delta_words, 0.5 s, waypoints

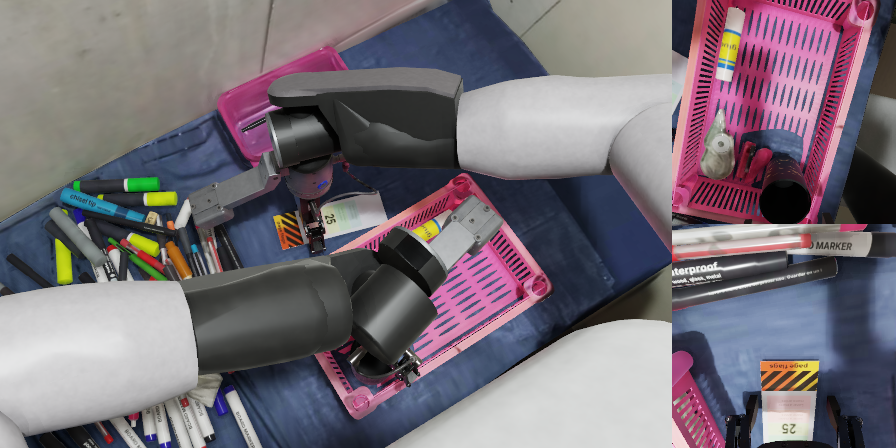R -38 886 338, -1 100 0, -25 0 97, 66. L 47 777 139, 0 100 0, 73 0 -68, 67. Camera 900, 0 94 35, 100 0 0

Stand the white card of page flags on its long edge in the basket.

R left 2 down 2 away 1 tipaway 0 close 3 L tipaway 0 close 4
